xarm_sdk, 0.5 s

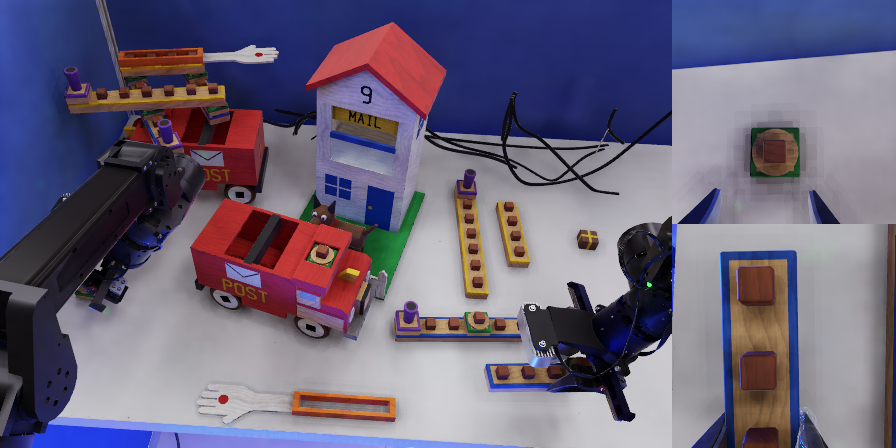R 356 -300 57, 0 40 -92, 100 -1 0, 31. L 513 286 48, 11 59 -80, 99 -17 1, 44. Camera 8 -6 701, 68 -4 -73, -2 -100 3
right.set_servo_cartesian([355.7, -300.5, 57.1, -180.0, -23.3, 89.6])
right.set_gripper_position(308)
left.set_servo_cartesian([513.4, 285.8, 48.0, 179.6, -37.2, 80.3])
left.set_gripper_position(432)

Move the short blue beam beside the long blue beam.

right.set_servo_cartesian([352.9, -295.3, 22.3, -180.0, -23.3, 89.1])
right.set_gripper_position(0)
left.set_servo_cartesian([513.5, 285.7, 48.2, 179.7, -37.2, 80.4])
left.set_gripper_position(437)
